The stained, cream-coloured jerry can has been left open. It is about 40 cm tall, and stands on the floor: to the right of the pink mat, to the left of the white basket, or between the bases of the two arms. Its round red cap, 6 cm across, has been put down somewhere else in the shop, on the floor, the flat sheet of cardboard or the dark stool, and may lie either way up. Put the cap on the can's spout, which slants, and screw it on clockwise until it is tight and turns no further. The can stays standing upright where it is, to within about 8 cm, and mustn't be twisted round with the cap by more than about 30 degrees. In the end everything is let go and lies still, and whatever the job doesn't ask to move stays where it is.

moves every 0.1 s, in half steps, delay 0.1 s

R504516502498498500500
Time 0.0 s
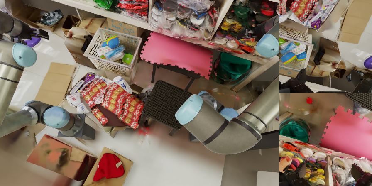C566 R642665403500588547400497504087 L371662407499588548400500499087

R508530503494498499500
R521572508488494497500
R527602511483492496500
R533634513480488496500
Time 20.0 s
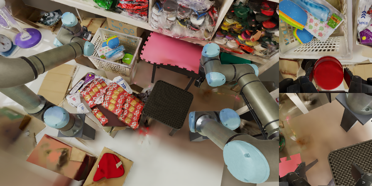C566 R603728372521598498431513428087 L396726461488592537467532411063

L375522579513448491490
L375528577515448492490
L373530579515448492490
L375536577515448492490
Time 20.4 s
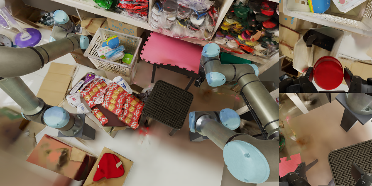C566 R603728372521598498431513428087 L373731475479589540499541409063

L375538577515448492490
L379544574515450492490
L379546574515450492490
L386552571516456494490
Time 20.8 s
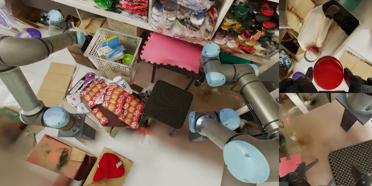C566 R603728372521598498431513428087 L353737487472587541526548416063

L394558569514460495490
L419564556510474497490
L438566548506482497490
L467552529502494500490
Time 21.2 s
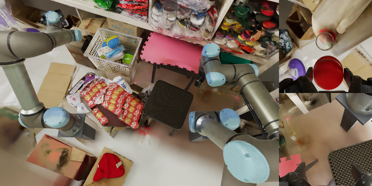C566 R603728372521598498431513428087 L336748499465585540545553428063

L480536520
L493514507
L496506504
hold
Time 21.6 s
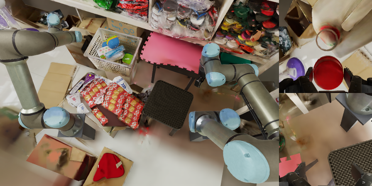C566 R603728372521598498431513428087 L332754502465585540546553429063

hold
L505500506
L509502509
L524504520498506502490
L535508527498508504490
L546510538496512504490
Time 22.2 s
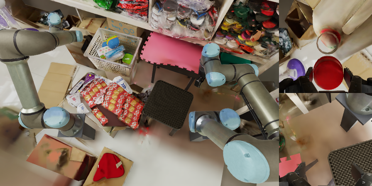C566 R603728372521598498431513428087 L335755505465584540545553428063

L550512541496510504490
L546512540496510502490
L540514534498508502490
L518514522498506502490
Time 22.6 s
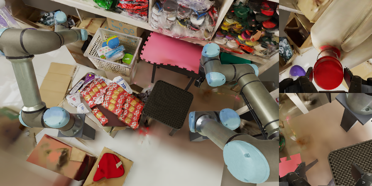C566 R603728372521598498431513428087 L343756512466584541539553424063

L507514513
L497514506
L494514505
L495514507
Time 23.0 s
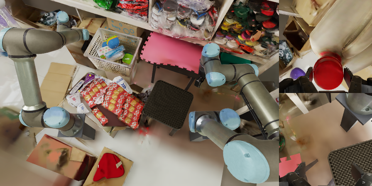C566 R603728372521598498431513428087 L344759514466584541537552423063

L495512507
L497512506
L494510505
L496506502
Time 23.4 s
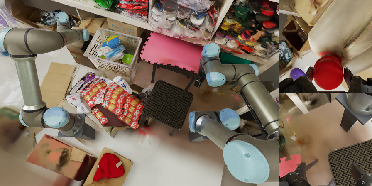C566 R603728372521598498431513428087 L343762515466584541537552423063

hold
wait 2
L498504502
L496508504
L495514507
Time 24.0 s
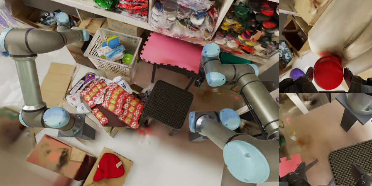C566 R603728372521598498431513428087 L343762516466584541537552423063

L495514507
L495514507
L495512507
L497510506
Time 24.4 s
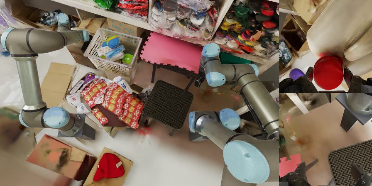C566 R603728372521598498431513428087 L342765517466584541537552423063

L496508504
L498506504
L498506502
L498504502
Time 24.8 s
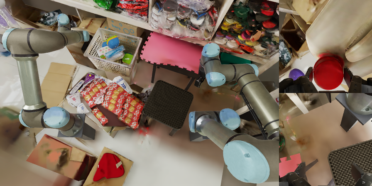C566 R603728372521598498431513428087 L341766517466584541537552423063

L498504502
L498504502
L498504502
L498504500
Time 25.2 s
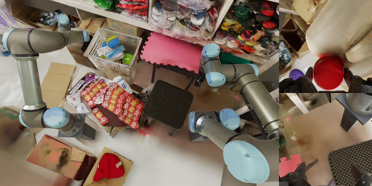C566 R603728372521598498431513428087 L341767518466584541537553423063

L498504500
L498504500
L498504498
L498504498
L498504496
L498504498
L498504498
L498504498
L498504496
L498504496
L498504496
L498504496
L500502496498502502490
L499500494496506502490
L499500494493516507490
L500500496489524511490
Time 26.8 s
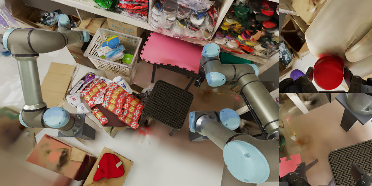C566 R603728372521598498431513428087 L341767518466584542533552421063

L500500498486534517490
L500500498484540520490
L502500498478550526490
L502498498477556528490
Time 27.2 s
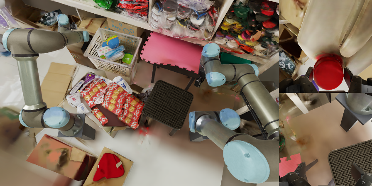C566 R603728372521598498431513428087 L341767518466584542506546411063

L500498496475562531490
L502498498473564531490
L500498498473566533490
L500498498473564533490
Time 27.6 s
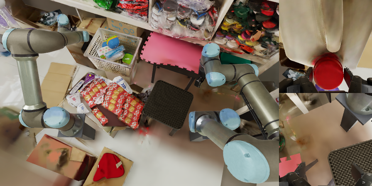C566 R603728372521598498431513428087 L341767517466584541467530411063

L500498498475562531490
L500498498477558528490
L500498498478552524490
L500498498482544522490
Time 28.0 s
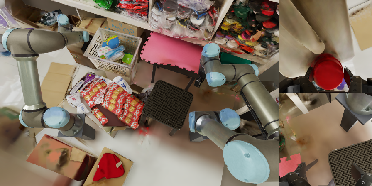C566 R603728372521598498431513428087 L341767517466584541428505430063

L500498500486534517490
L500498500489528515490
L500498500491520511490
L500500498493516507490
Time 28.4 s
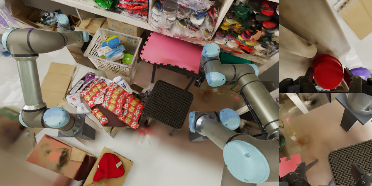C566 R603728372521598498431513428087 L341767517466584542417493445064

L500500498496508504490
hold
hold
hold
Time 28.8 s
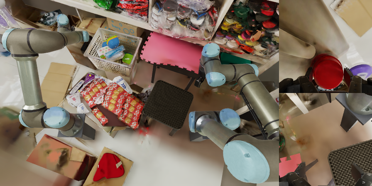C566 R603728372521598498431513428087 L341767517466584542415491448064

hold
L500500498498500500517
L500498498498500500517
L502498498500500500517
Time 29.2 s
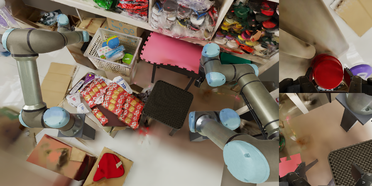C566 R603728372521598498431513428087 L341767517465585541415490449072

L502496502502500500509
L504494500
L504490498
L513468487
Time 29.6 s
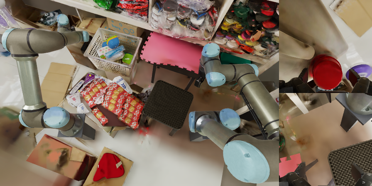C566 R603728372521598498431513428087 L341766517465584541415490448081

L520452476
L533426463
L538412456
L538408454
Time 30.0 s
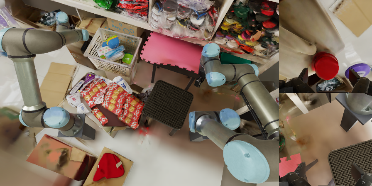C566 R603728372521598498431513428087 L346754511465584541415490448081

L534416458
L525442471
L518460480
L507484491
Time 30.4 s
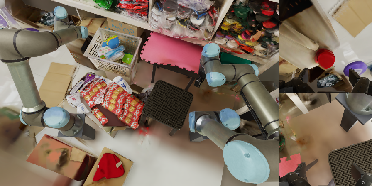C566 R603728372521598498431513428087 L351742505465584541415490448081

L504492496
hold
hold
hold
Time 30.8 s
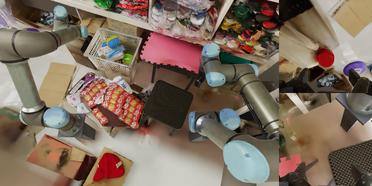C566 R603728372521598498431513428087 L351741505465584541415490448081

hold
hold
hold
hold
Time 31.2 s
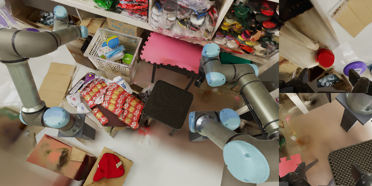C566 R603728372521598498431513428087 L351741505465584541415490448081

hold
hold
hold
hold
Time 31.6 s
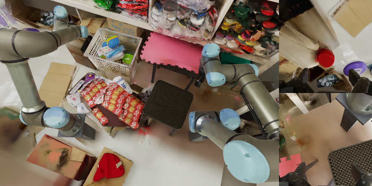C566 R603728372521598498431513428087 L351741505465584541415490448081

hold
hold
hold
hold
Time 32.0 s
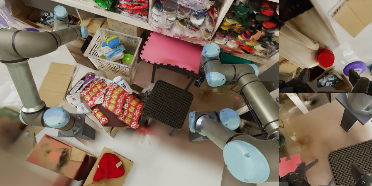C566 R603728372521598498431513428087 L351741505465584541415490448081

done
